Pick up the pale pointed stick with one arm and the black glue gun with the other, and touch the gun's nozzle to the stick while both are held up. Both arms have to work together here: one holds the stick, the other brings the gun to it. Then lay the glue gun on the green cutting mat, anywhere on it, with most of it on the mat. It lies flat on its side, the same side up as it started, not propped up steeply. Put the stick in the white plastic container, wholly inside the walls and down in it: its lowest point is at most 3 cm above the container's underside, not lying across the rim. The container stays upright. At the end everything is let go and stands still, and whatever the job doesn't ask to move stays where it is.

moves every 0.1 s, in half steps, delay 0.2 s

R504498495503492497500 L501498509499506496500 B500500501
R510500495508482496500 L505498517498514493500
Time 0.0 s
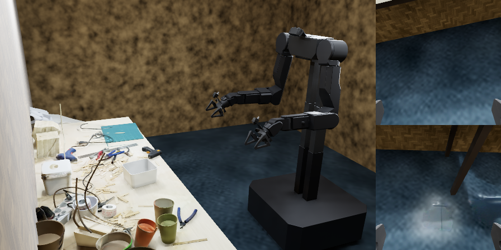C520 R535674794416552482471485595097e645651837 L581675662423553463468518593099e694651696

R513490494512474496500 L506490525497522490500
R515488499517468495500 L507486528498524489500
R515484495517466495500 L507484530495526490500
R518488491517466495500 L507484534498528489500
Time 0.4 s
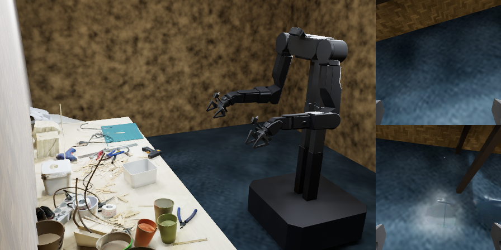C520 R538674791422556473457482588097e643650841 L581675666424558471479521596099e695650693

R515484488516466497500 L507484534498528489500
R514482490517466495500 L506482532495526490500
R513482492517466495500 L505482534495526490500
R512482491516466497500 L501476534497528490500
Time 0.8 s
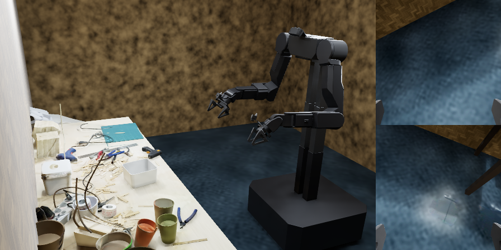C520 R542673787433564462436476573097e638646850 L583674673426565484500523597099e697647686

R514486490517466495500 L498474531497528490500
R514486490517466495500 L496474528494528492500
R513486492517466495500 L498476531495528490500
R515490495517466493500 L500478532495528490500
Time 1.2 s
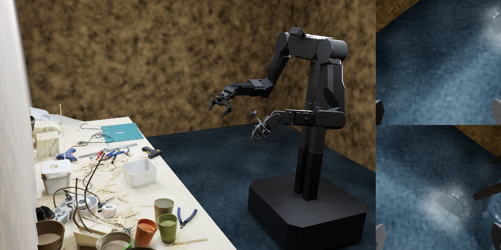C520 R547671783449572453417473548097e630640856 L585673681432573499523523595099e695644680

R512492496517468493500 L498476529496526492500
R511498498517468493500 L500478530497526490500
R513500498517468493500 L502480530498528489500
R513500500520470492500 L500480530495528490500
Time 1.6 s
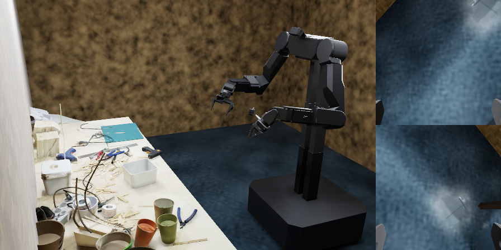C520 R551668779463578449407472526097e622635858 L586671687439578509540521589099e692642675

R513498498518468491500 L500484525495526490500
R511496498517468493500 L502488530498526489500
R510498501520470492500 L503490527496526486500
R513500500518468491500 L504494525496526486500
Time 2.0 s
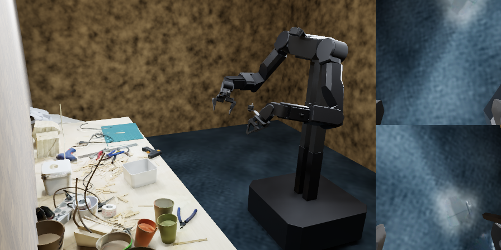C520 R555666775479585451403475499097e612629857 L587668694448583519559519579099e687638671

R509500499517470493500 L503494522496524486500
R511500500518470491500 L505496523497524484500
R514500496518468491500 L503496522496526486500
R511498493518470491500 L503496522496526486500e454462467
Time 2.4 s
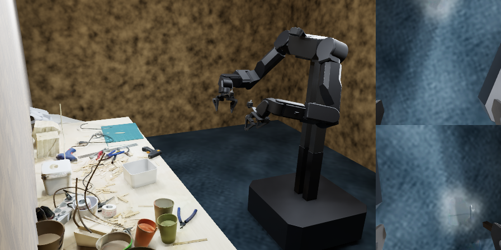C520 R559665773495590458406481472097e603623854 L588665701461588527574513565099e680635668

R513498494516472491500 L503498520495522485500e456456463
R512502491513474494500 L505500510492520487500
R512504489511480493500e460458480 L502500511497516490500
R508504494506490494500e471464492 L502504505498508495500e481470476
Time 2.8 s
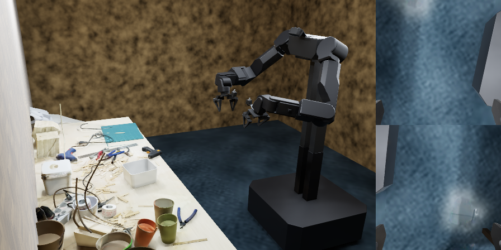C520 R562663772507595469414490450097e594616849 L589664707474592531586507551099e672629663

R500502506509490499500 L502502505499506496500e480464472
R501502509510490497500 L507498498494512492500
R505502504510488497500 L501494504496512492500
R499500502507492498500 L498498506499506496500
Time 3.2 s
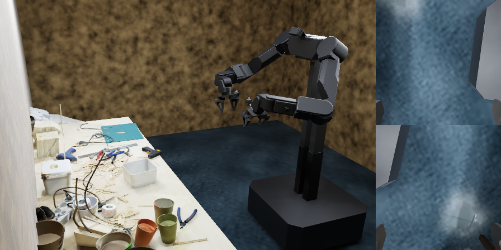C520 R565663769513596474420494441097e588610846 L591664709481593531590504544099e667624659

R503502499504494495500e477468492 L499502510501506496500e477468481
R506504496506490496500e475464487 L502500513499508496500e471460479
R495502509508492503500 L500500494493506495500
R495504509 L500500489
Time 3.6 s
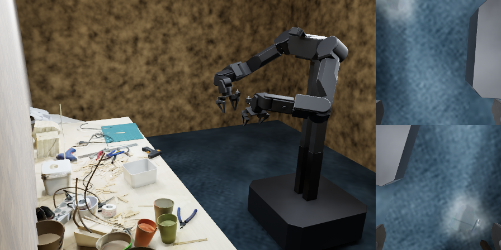C520 R566662768517596478424499435097e585606844 L591663713485593533592501538099e663620658

R496506511 L502504494
R497506509 L502504494
R497506508 L502504494
R497506508 L502504494
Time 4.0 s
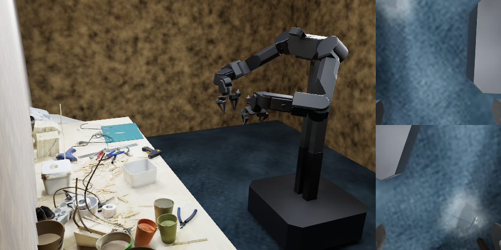C520 R566662768517596480426499432097e583604843 L590662712486594532593501537099e661617656

R498506506 L500504494
R501504504 L501502496
R501504503
R501504503
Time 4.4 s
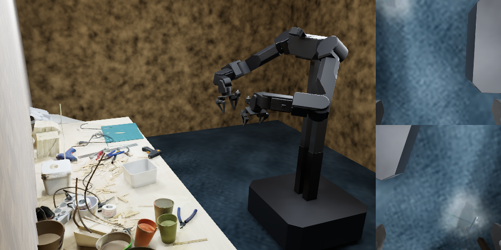C520 R566662768517596480426499433097e583604843 L591663712487594532593500537099e661617656

hold
hold
hold
hold
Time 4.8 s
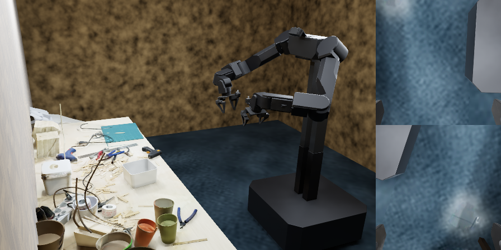C520 R566663769517596480426499433097e583604843 L591663712487594532593500537099e661617656

B505501500
B510502500
B515502500
B519503500
B520503500
B521504500
B521504500
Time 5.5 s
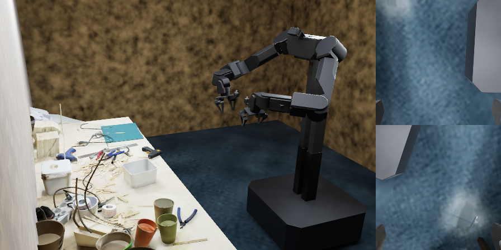C520 R562663767517597480426499433097e580604841 L588663710487594532593500537099e658617655

B521504500
B521504500
B521504500
B520503500
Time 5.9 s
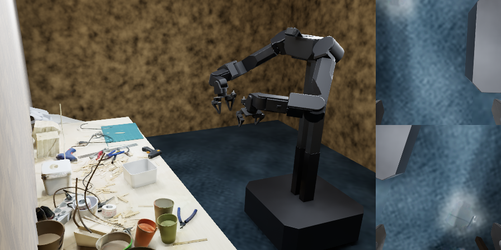C520 R558663765517597480426499433097e576604839 L584663708487594532593500537099e654617653

B520503500
B520503500
B520504500
B521504500
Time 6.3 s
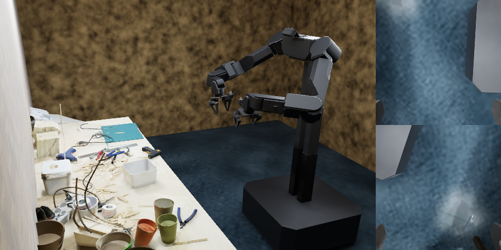C520 R554663763517597480426499433097e572604837 L579663706487594532593500537099e650617650

B521504500
B521504500
B521504500
B520504500
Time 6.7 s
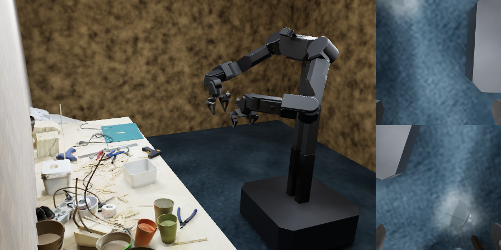C520 R550663761517597480426499433097e567604835 L575663704487594532593500537099e645617648

B520504500
B520503500
B520503500
B521503500
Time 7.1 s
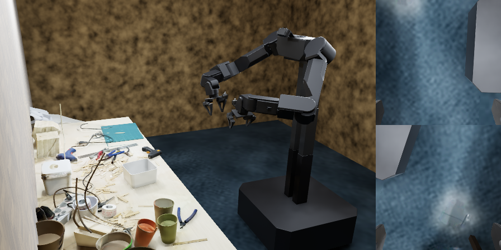C520 R545663758517597480426499433097e563604832 L570663701487594532593500537099e641617646

B521504500
B521504500
B521504500
B521504500
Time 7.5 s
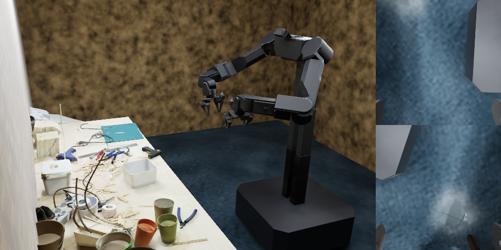C520 R541663756517597480426499433097e558604830 L566663699487594532593500537099e636617644

B521504500
B520504500
B520504500
B520503500
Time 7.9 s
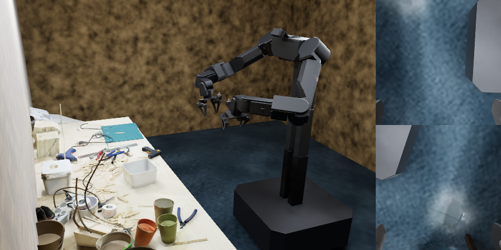C520 R536663754517597480426499433097e554604828 L561663697487594532593500537099e632617641

B520503500
B521503500
B521504500
B521504500
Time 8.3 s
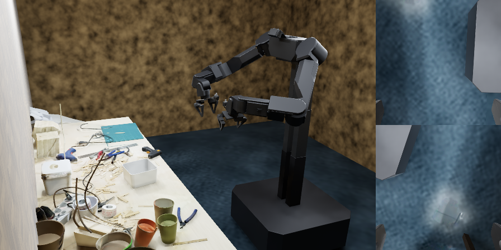C520 R531663751517597480426499433097e549604825 L556663694487594532593500537099e627617639

B521504500
B521504500
B521504500
B520504500
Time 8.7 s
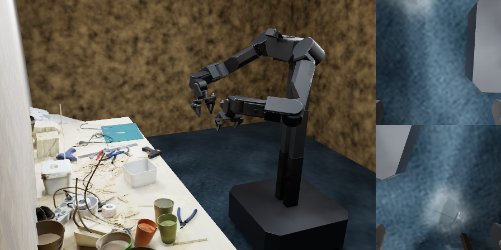C520 R527663749517597480426499433097e545604823 L552663692487594532593500537099e623617637

B520504500
B520503500
B520503500
B521503500
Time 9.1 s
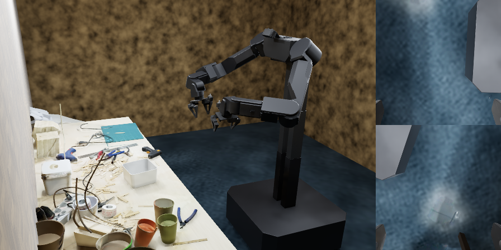C520 R523663747517597480426499433097e540604821 L548663690487594532593500537099e619617634

B521504500
B521504500
B521504500
B521504500
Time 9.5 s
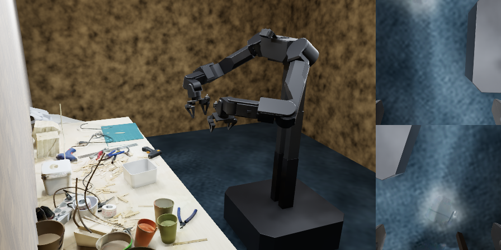C520 R518663745517597480426499433097e536604819 L543663688487594532593500537099e614617632

B520504500
B520504500
B520504500
B520503500
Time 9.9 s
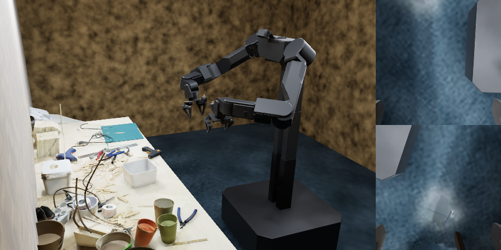C520 R513663742517597480426499433097e531604816 L538663685487594532593500537099e609617630

B521503500
B521503500
B521504500
B521504500
